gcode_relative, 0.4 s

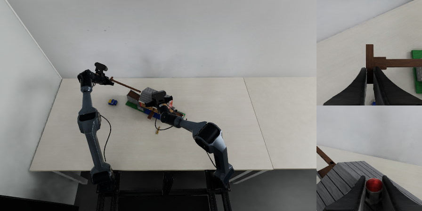R 458 36 191, 91 30 -29, 30 -95 -2, 20. L 594 347 164, 55 -27 -79, -45 -89 -1, 9. Camera -170 17 1070, 53 0 -85, -1 -100 -1

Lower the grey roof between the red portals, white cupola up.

T1 G91 G1 X0.0 Y-0.5 Z-2.3 A0.0 B0.0 C0.0 S0.0
T2 G91 G1 X0.0 Y0.0 Z0.0 A0.0 B0.0 C0.0 S0.0
